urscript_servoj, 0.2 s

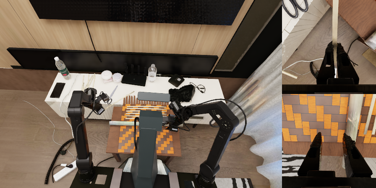R joints 40 88 -52 20 -3 -57, 241 -129 125, -2 38 -92, 100 4 0, 29. L joints 8 92 -55 10 -22 51, 357 321 86, 27 -27 -92, -73 -68 -1, 7. Camera -147 26 1049, 56 3 -83, 6 -100 1
servoj([0.6900, 1.5338, -0.9045, 0.3432, -0.0501, -0.9977]) # right
rq_move(179) # right
servoj([0.1468, 1.6091, -0.9604, 0.1730, -0.3755, 0.8898]) # left
rq_move(237) # left

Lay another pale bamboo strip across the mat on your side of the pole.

rq_move(177) # right
servoj([-0.0498, 1.5541, -0.8560, 0.1490, -0.3007, 0.9491]) # left
rq_move(255) # left
